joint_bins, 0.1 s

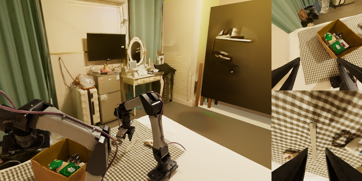R joints 1 103 72 -61 1 -108, 311 -230 81, -4 -2 -100, 95 32 -4, 42. L joints 45 73 100 -88 30 54, 230 340 361, 65 -6 -76, -25 -96 -13, 89. Camera -439 409 772, 68 -66 -32, -69 -72 0

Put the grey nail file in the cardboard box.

125 129 125 131 128 124 119 128 128 128 128 128 128 255
